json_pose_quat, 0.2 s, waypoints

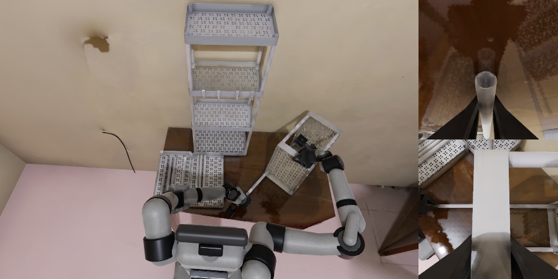R 469 -377 314, 36 45 -82, 78 -63 -1, 34. L 348 -160 17, 31 -23 -92, 63 78 1, 15. Camera -133 -1 1373, 53 4 -85, 8 -100 1
{"right": {"position": [0.469, -0.377, 0.314], "rotation": [0.134, -0.861, -0.408, -0.271], "gripper": 0.034}, "left": {"position": [0.348, -0.160, 0.017], "rotation": [0.188, 0.328, 0.924, -0.061], "gripper": 0.015}}

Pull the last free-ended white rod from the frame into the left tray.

{"right": {"position": [0.468, -0.378, 0.312], "rotation": [0.135, -0.863, -0.406, -0.269], "gripper": 0.000}, "left": {"position": [0.322, -0.137, 0.022], "rotation": [0.182, 0.333, 0.924, -0.054], "gripper": 0.004}}
